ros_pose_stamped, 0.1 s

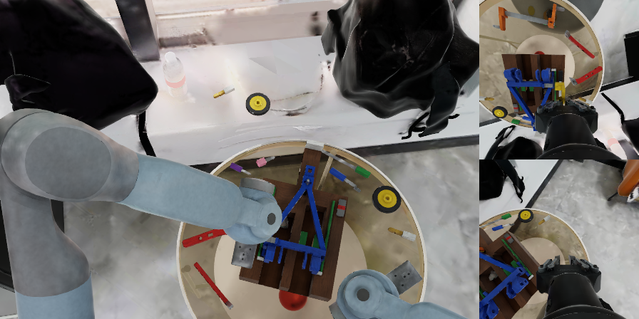R 378 -200 178, 27 -23 -94, -58 -81 3, 25. L 425 105 188, 26 5 -97, -16 99 0, 7. Camera 129 17 1232, 37 15 -92, 39 -92 0
right_pose: {position: {x: 0.3778, y: -0.1999, z: 0.1777}, orientation: {x: 0.938, y: -0.299, z: 0.164, w: 0.070}}
right_gripper: {position: 0.0247}
left_pose: {position: {x: 0.4251, y: 0.1045, z: 0.1876}, orientation: {x: -0.081, y: 0.988, z: 0.013, w: 0.130}}
left_gripper: {position: 0.0074}

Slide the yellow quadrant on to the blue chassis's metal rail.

right_pose: {position: {x: 0.3494, y: -0.1909, z: 0.1581}, orientation: {x: 0.938, y: -0.326, z: 0.117, w: 0.018}}
right_gripper: {position: 0.0248}
left_pose: {position: {x: 0.4244, y: 0.1028, z: 0.1879}, orientation: {x: -0.080, y: 0.988, z: 0.011, w: 0.131}}
left_gripper: {position: 0.0000}
